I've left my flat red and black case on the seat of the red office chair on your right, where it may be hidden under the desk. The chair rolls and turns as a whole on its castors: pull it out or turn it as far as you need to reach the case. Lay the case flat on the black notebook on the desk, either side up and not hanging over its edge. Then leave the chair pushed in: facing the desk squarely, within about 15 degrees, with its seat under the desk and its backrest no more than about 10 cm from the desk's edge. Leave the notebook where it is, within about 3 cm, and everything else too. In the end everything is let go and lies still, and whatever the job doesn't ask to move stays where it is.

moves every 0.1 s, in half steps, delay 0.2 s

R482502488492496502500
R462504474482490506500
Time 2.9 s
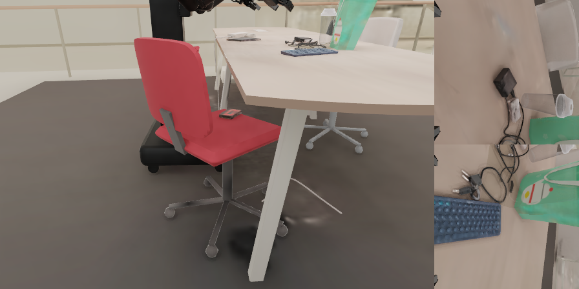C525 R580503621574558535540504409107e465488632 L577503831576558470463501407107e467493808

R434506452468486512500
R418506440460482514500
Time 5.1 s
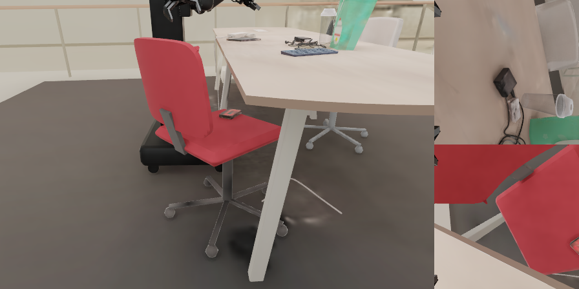C525 R468511550533586463592479533107e419428635 L577503831576558470463501407107e467493808

R376510464510472526500e538450442
R392508466506476524500e538466448
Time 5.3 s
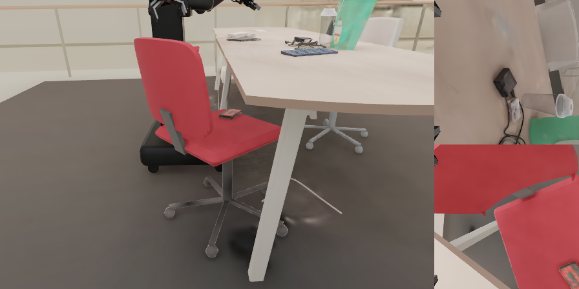C525 R455512545531590468588486545107e422423630 L577503831576558470463501407107e467493808

R414508476506480518500
R436506484504486512500
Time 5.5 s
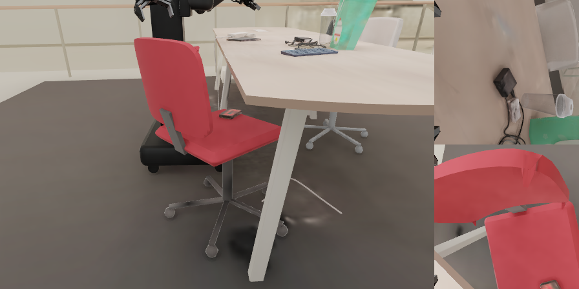C525 R443513541526593473584492554107e425419624 L577503831576558470463501407107e467493808

R466502490502494508500
R488500498
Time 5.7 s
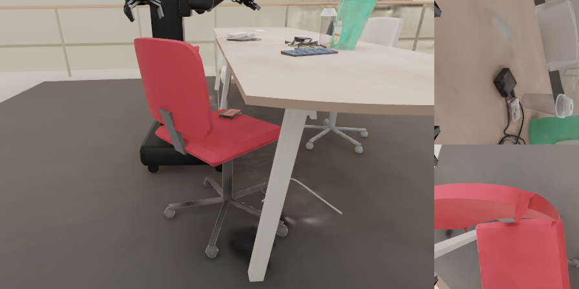C525 R437514539524594476581495559107e428417621 L577503831576558470463501407107e467493808

hold
hold
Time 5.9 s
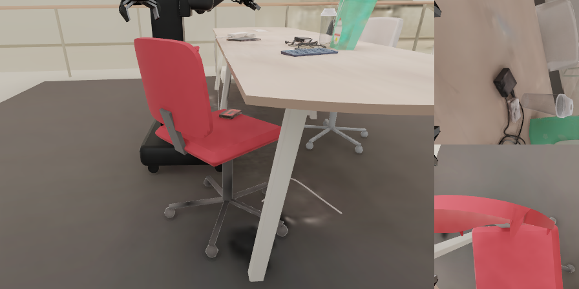C525 R433514538521595477579497561107e429417620 L577503831576558470463501407107e467493808

hold
R500524500
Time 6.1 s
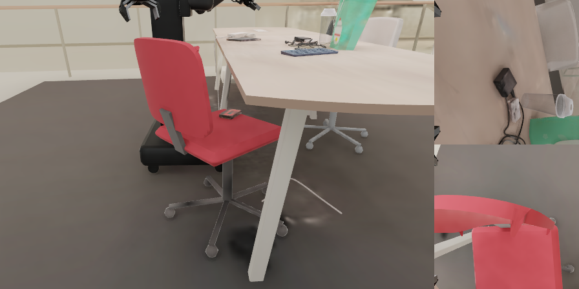C525 R433514538521595477579497561107e429418619 L577503831576558470463501407107e467493808

R502546500
R508566500
R510576498
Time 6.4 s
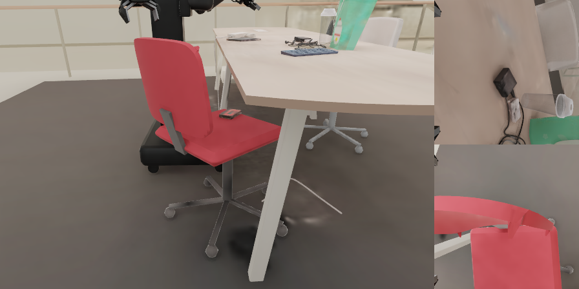C525 R433517538521595478579497561107e429419619 L577503831576558470463501407107e467493808

R510574498
R510566498
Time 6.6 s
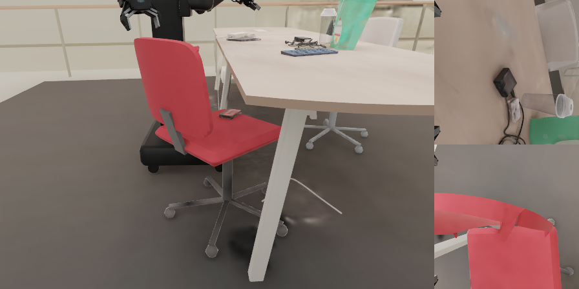C525 R433522538520595478579497561107e430422618 L577503831576558470463501407107e467493808

R506550498
R506538500500498498500
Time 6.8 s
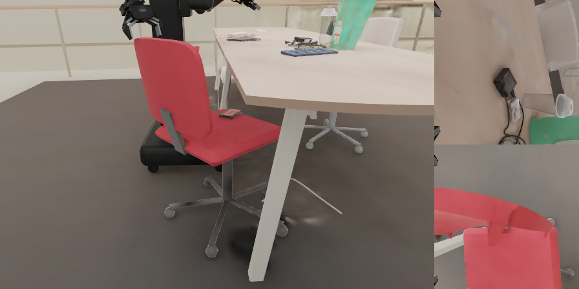C525 R434531538521595478579497561107e431429617 L577503831576558470463501407107e467493808

R504520500
R504506500
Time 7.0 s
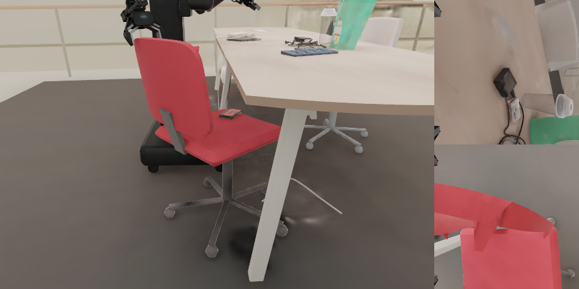C525 R434535538521595478579497561107e432432616 L577503831576558470463501407107e467493808

hold
hold
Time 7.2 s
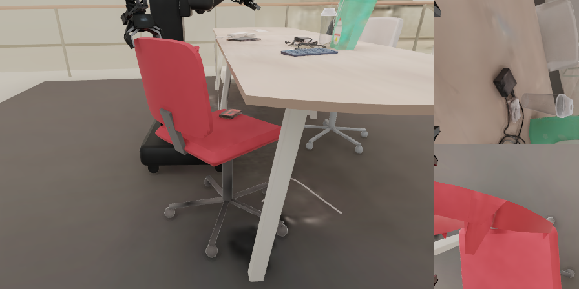C525 R434537538521595478579496561107e433434616 L577503831576558470463501407107e467493808

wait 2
R502498498498500500460
R502498498498500500460
